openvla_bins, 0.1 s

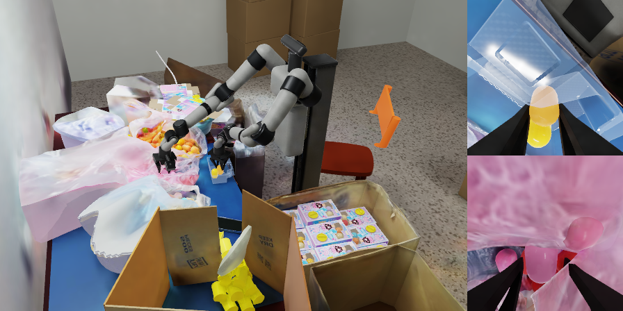R -335 79 2021, -13 85 51, -90 11 -42, 45. L -69 60 2129, 1 83 56, 86 28 -43, 31. Camera 1296, 0 -83 -56

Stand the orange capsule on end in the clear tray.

127 127 127 129 128 129 130 128 128 128 128 128 128 72
